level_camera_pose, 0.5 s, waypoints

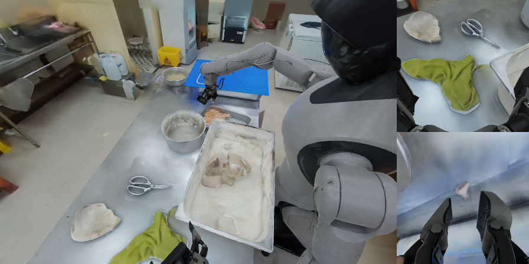R 96 735 966, 13 97 18, -70 -4 71, 31. L -75 539 80, -68 29 67, 70 -2 72, 121. Camera 773, 0 75 67, 100 0 0
R524684492513597518430496571031 L481635270432529567570498572121

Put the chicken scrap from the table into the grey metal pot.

R527690493513597518430496571030
